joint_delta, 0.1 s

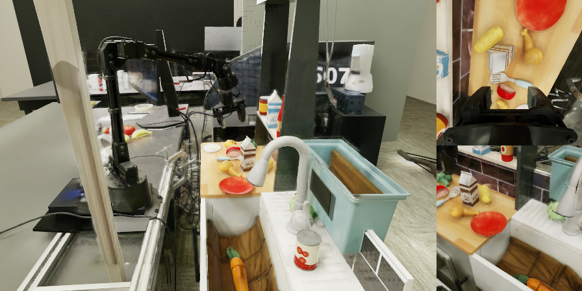R joints 36 1 13 2 62 -70, 269 200 295, 18 17 -97, -95 -23 -22, 50. Camera 189 -618 543, 4 93 -37, 100 -5 -2

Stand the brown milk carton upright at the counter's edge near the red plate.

R498506493491505538500
